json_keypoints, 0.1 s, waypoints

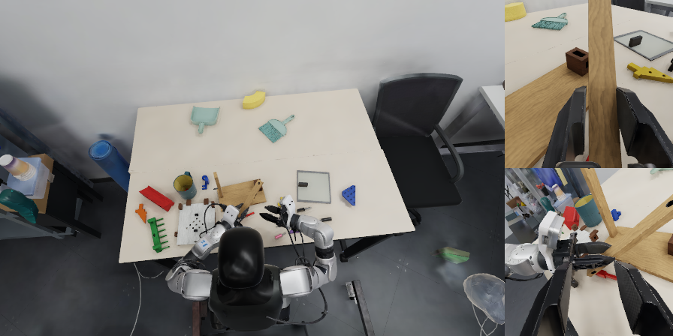R 252 -67 166, 42 87 -24, 75 -48 -46, 37. L 302 8 87, 75 -61 -25, -63 -77 0, 24. Camera -85 -32 1110, 48 0 -88, -3 -100 -2
{"right": {"points": [201.0, -171.6, 194.5, 230.4, -52.8, 178.7, 272.9, -80.4, 152.8]}, "left": {"points": [212.1, 81.9, 117.2, 288.0, -8.7, 87.1, 315.9, 25.2, 87.2]}}

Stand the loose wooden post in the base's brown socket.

{"right": {"points": [199.6, -159.6, 196.3, 225.9, -39.8, 183.9, 268.1, -65.0, 156.9]}, "left": {"points": [201.0, 86.2, 111.4, 288.8, 3.9, 108.1, 301.2, 19.5, 109.5]}}
